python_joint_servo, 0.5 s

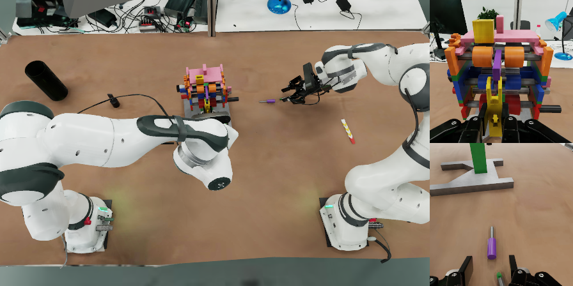R joints -27 33 31 -123 58 138 -137, 541 -333 61, 3 80 -60, 100 -4 -1, 50. L joints -67 10 -13 -124 78 108 -130, 338 28 278, 93 10 -36, 11 -99 0, 18. Camera -177 3 1172, 39 0 -92, -1 -100 0
right.servo_j([-0.468, 0.581, 0.536, -2.154, 1.015, 2.403, -2.387])
right.gripper.move(0.050)
left.servo_j([-1.162, 0.170, -0.228, -2.169, 1.359, 1.879, -2.273])
left.gripper.move(0.018)

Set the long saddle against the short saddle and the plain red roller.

right.servo_j([-0.468, 0.577, 0.536, -2.157, 1.015, 2.403, -2.387])
left.servo_j([-1.151, 0.175, -0.226, -2.157, 1.357, 1.889, -2.254])
left.gripper.move(0.000)
